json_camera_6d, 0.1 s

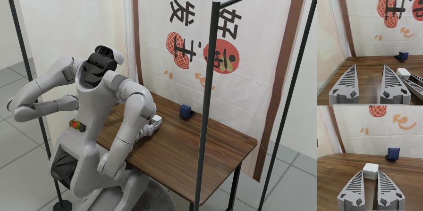R -23 98 2025, 42 -23 88, 90 25 -36, 53. L -199 -49 2045, 63 -8 77, 73 39 -56, 99. Camera 1244, 0 -83 -56
{"right": {"position": [-0.023, 0.098, 2.025], "rotation": [0.137, -0.941, -0.309, 0.897, 0.250, -0.364], "gripper": 0.053}, "left": {"position": [-0.199, -0.049, 2.045], "rotation": [0.254, -0.917, -0.308, 0.730, 0.390, -0.561], "gripper": 0.099}}

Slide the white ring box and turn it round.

{"right": {"position": [-0.017, 0.099, 2.022], "rotation": [0.106, -0.949, -0.297, 0.940, 0.193, -0.280], "gripper": 0.047}, "left": {"position": [-0.199, -0.049, 2.045], "rotation": [0.255, -0.917, -0.308, 0.730, 0.391, -0.561], "gripper": 0.101}}
